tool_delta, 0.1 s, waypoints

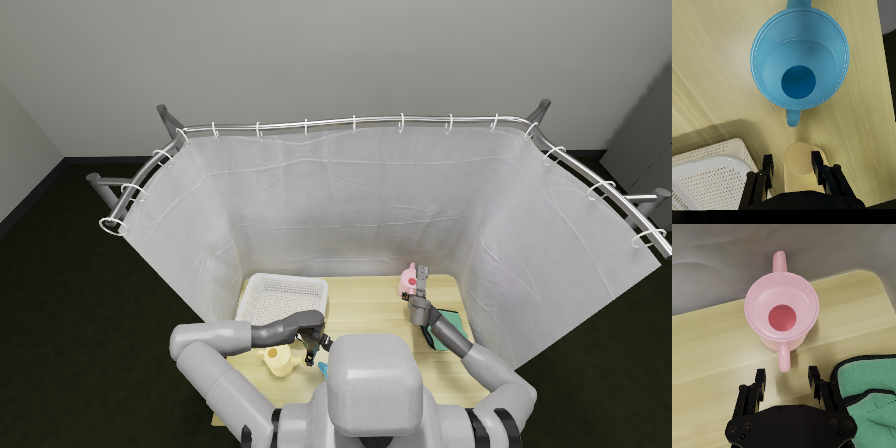R 284 1132 602, 14 76 63, 98 0 -21, 48. L -104 1116 365, -2 100 1, -35 0 -94, 43. Camera 1265, -2 75 66, 100 2 0

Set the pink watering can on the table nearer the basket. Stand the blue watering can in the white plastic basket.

R498499500500500500499 L512503504500497508499
